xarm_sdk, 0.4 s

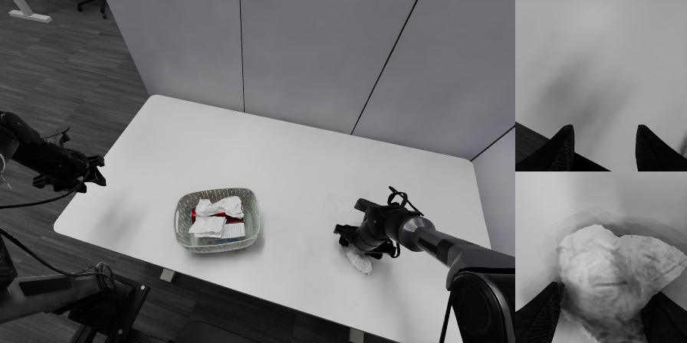R 296 -232 12, 7 -1 -100, -13 -99 0, 52. L 202 432 170, 15 -7 -99, 58 -80 14, 41. Camera 25 -39 703, 52 16 -84, 29 -96 0
right.set_servo_cartesian([295.7, -232.1, 12.5, 179.8, -3.8, -7.2])
right.set_gripper_position(446)
left.set_servo_cartesian([201.6, 432.2, 169.7, 171.7, -4.9, 36.5])
left.set_gripper_position(348)

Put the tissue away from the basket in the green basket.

right.set_servo_cartesian([288.2, -196.1, 69.9, 180.9, -9.5, 6.7])
right.set_gripper_position(356)
left.set_servo_cartesian([201.5, 432.3, 169.6, 171.8, -4.9, 36.4])
left.set_gripper_position(341)
